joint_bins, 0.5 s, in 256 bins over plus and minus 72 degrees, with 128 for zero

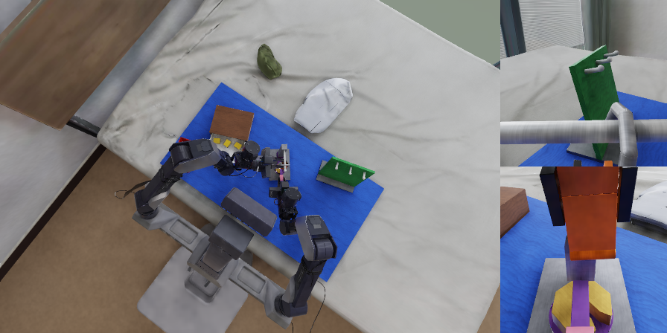R joints 38 118 -40 -61 -10 -13, 376 -58 105, 64 44 -63, 57 -82 0, 14. L joints -38 116 -60 -51 -13 23, 418 -26 197, 52 -77 -36, -83 -56 0, 19. Camera 208 -14 1204, 13 9 -99, 55 -83 -1

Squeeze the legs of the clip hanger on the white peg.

128 128 129 127 128 128 0 128 128 128 127 128 128 0
